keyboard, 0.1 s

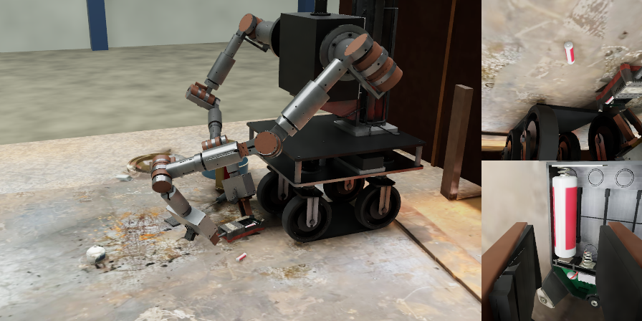R 21 878 1824, 28 89 -35, -55 45 70, 23. L -107 782 1460, 39 80 46, -72 -6 70, 72. Camera 958, 0 34 94, 100 0 0

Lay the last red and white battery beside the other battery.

R> d1 f4 s2 x2 L> x1
